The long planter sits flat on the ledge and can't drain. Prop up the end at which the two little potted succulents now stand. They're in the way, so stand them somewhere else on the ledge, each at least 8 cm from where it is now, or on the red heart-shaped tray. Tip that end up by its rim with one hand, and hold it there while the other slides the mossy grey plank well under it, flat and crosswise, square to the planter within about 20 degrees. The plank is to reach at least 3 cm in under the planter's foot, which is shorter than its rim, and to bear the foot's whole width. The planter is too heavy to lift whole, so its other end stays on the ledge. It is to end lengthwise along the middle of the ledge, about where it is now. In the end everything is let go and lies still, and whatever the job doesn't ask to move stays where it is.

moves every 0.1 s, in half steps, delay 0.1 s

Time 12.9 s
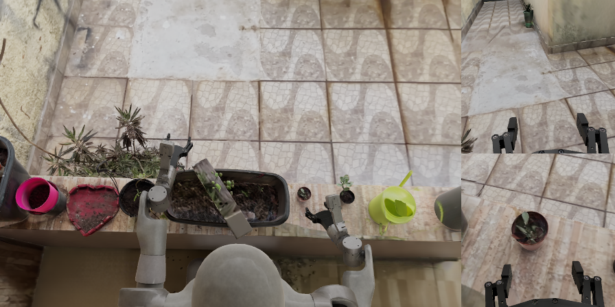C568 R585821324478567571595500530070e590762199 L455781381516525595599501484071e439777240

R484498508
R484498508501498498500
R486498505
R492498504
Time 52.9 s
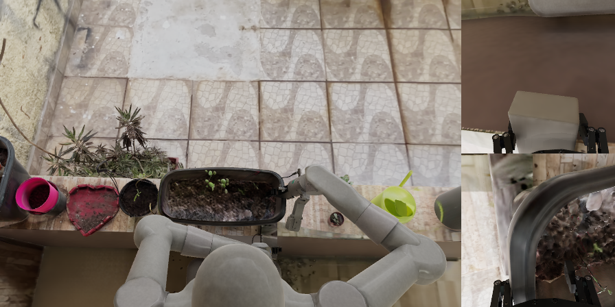C568 R543805329466594503406466501053e620725272 L540842288522595521402521507069e451757288

R519520491496502495500
R512512494
R516484494 L499484504
R520456497 L498468506
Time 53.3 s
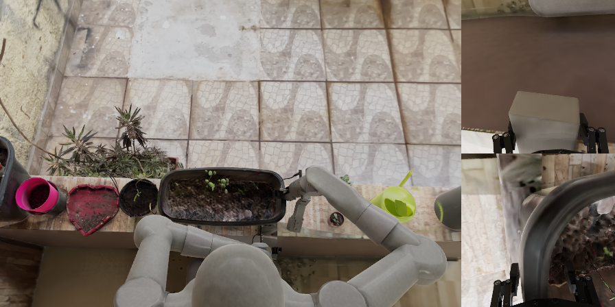C568 R545807328468595501405468503053e621725272 L540842288522595521402521507069e451757288

R520434502 L497458508
R521426505 L498456506
R518414506503498500518 L504450508e505468528
R515402506503500500518 L509444509e513462534
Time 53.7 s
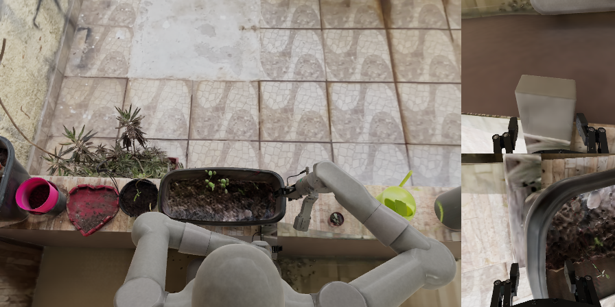C568 R549795327468595500405468503056e623720269 L539834288522595520402521506069e449754290

R509436509504500501512 L509462509
R504476508 L505486504
hold
hold
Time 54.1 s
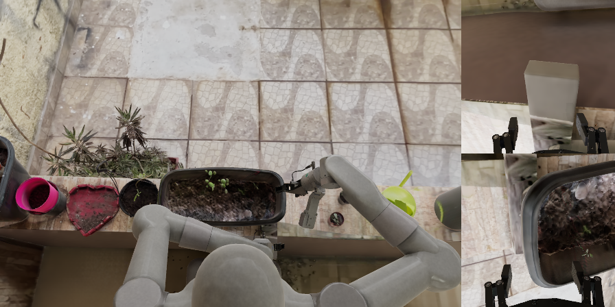C568 R551785327468595501405468503070e625716268 L540828289522595521403521507069e450750294

hold
hold
hold
hold
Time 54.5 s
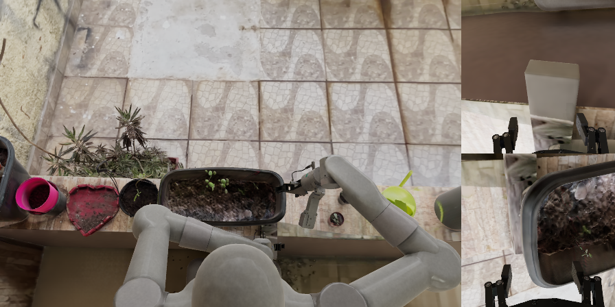C568 R551785327468595501405468503070e625716268 L540828290522595521403521507069e451750294

hold
hold
hold
hold
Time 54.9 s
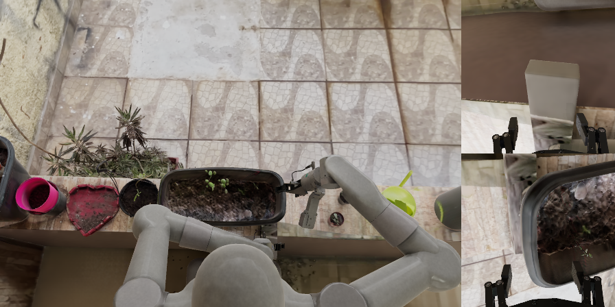C568 R550785327468595501405468503070e625716268 L540828290522595521403521507069e451750294

hold
hold
hold
hold
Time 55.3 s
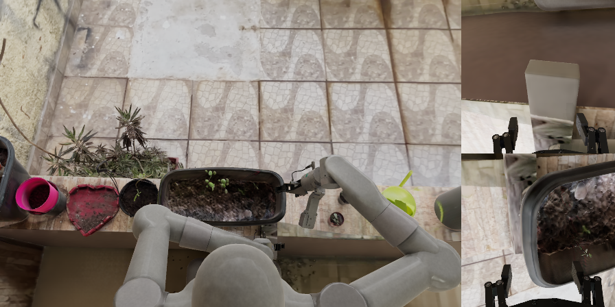C568 R550785327468595501405468503070e625716268 L540828290522595521403521507069e451750294

done
